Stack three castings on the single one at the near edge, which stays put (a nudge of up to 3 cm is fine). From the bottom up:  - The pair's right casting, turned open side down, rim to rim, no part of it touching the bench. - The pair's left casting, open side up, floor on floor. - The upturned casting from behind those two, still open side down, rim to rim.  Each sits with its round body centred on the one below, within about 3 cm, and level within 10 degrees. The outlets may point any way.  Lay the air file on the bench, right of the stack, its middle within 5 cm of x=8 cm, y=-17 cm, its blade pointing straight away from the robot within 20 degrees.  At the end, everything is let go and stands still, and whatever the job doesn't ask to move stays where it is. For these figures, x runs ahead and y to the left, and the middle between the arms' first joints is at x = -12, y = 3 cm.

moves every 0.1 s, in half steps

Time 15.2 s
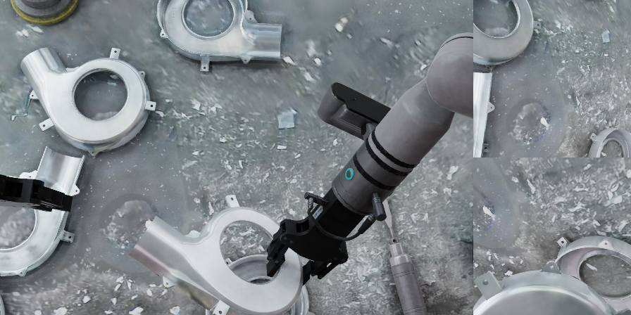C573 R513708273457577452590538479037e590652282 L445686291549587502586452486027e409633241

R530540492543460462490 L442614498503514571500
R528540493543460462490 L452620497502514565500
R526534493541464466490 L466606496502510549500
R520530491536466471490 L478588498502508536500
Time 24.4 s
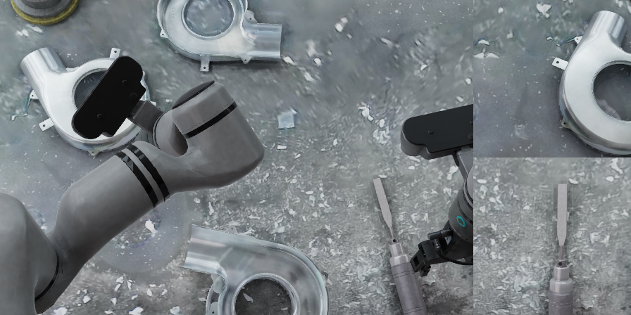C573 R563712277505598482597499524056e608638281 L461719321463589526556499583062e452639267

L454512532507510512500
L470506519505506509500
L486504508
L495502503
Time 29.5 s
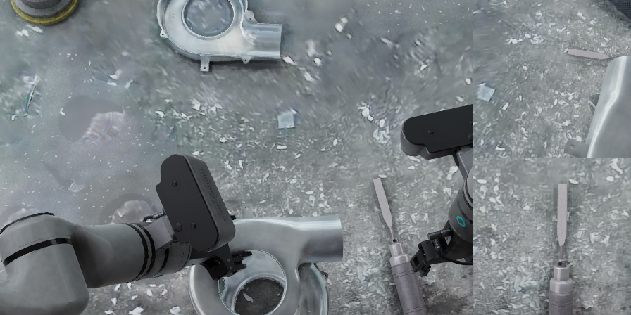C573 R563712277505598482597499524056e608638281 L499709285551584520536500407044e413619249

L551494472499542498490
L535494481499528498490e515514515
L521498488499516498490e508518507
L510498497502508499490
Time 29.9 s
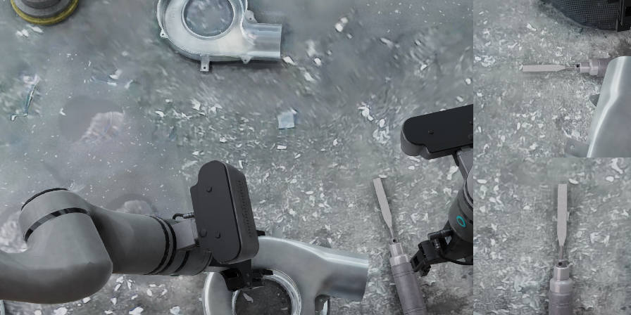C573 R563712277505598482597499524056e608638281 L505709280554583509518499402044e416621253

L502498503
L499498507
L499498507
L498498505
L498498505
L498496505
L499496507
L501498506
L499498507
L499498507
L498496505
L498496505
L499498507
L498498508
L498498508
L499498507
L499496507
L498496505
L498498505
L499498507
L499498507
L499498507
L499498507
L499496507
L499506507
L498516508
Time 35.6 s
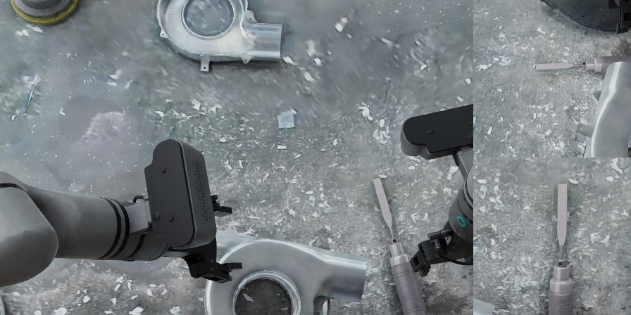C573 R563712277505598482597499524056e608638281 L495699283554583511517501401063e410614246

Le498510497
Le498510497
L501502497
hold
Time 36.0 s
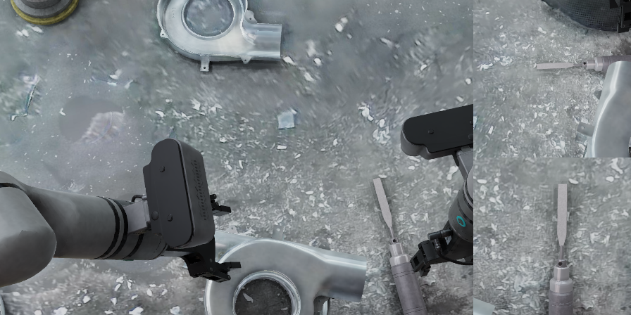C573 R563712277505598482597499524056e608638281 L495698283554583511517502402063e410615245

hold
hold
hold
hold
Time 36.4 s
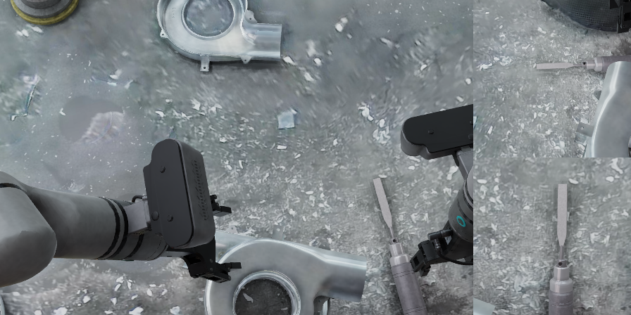C573 R563712277505598482597499524056e608638281 L495699283554583511517501402063e410615245

hold
hold
hold
hold
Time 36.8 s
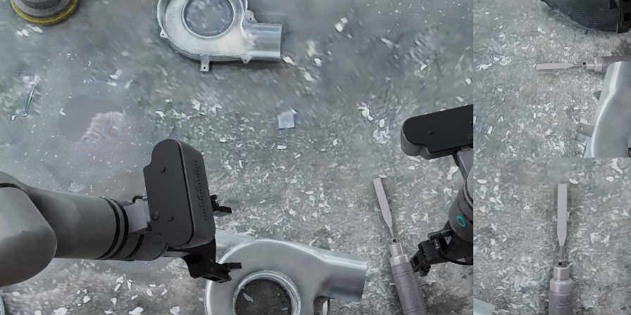C573 R563712277505598482597499524056e608638281 L495699283554583511517501402063e410615245

hold
hold
hold
hold
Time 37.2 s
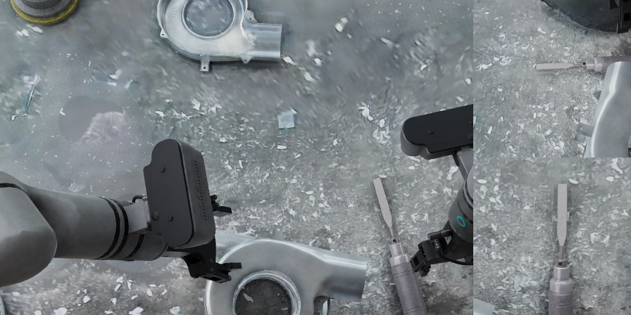C573 R563712277505598482597499524056e608638281 L495699283554583511517501402063e410615245

done
